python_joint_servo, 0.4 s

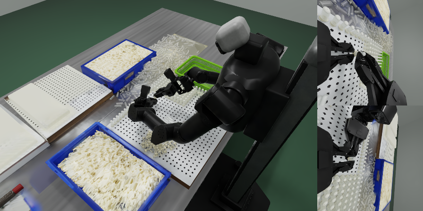R joints -15 -20 36 -111 -48 47 -41, 514 -40 88, 77 17 -62, 22 -97 1, 13. L joints -33 11 -30 -55 -3 2 -59, 517 -39 34, 14 -86 -50, -99 -16 0, 4. Camera -124 772 1075, 41 -55 -73, -80 -60 0
right.servo_j([-0.258, -0.349, 0.627, -1.938, -0.838, 0.821, -0.721])
right.gripper.move(0.013)
left.servo_j([-0.572, 0.192, -0.531, -0.954, -0.058, 0.037, -1.035])
left.gripper.move(0.004)

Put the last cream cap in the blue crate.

right.servo_j([-0.262, -0.349, 0.619, -1.953, -0.851, 0.837, -0.730])
right.gripper.move(0.004)
left.servo_j([-0.590, 0.222, -0.597, -0.954, 0.004, 0.040, -1.004])
left.gripper.move(0.000)
